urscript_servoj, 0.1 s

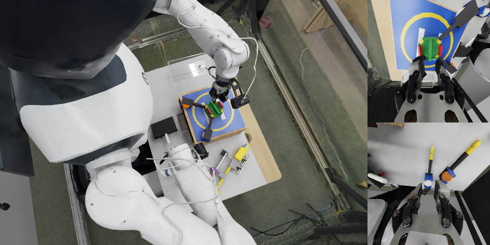R joints -6 -41 -47 -125 43 55 0, 150 -199 102, -4 0 -100, 13 -99 0, 30. L joints 7 -70 4 -79 6 -20 -68, 390 14 234, -14 -24 -96, -96 -19 19, 23. Camera 145 -257 1072, 8 25 -96, 95 -32 0
servoj([-0.1058, -0.7146, -0.8229, -2.1833, 0.7498, 0.9684, 0.0011]) # right
rq_move(191) # right
servoj([0.1286, -1.2240, 0.0626, -1.3854, 0.1045, -0.3547, -1.1834]) # left
rq_move(206) # left

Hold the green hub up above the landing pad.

servoj([-0.1418, -0.7357, -0.8217, -2.1378, 0.8004, 0.9554, -0.0607]) # right
servoj([0.1045, -1.2261, 0.0956, -1.3852, 0.0848, -0.3528, -1.1620]) # left
rq_move(208) # left
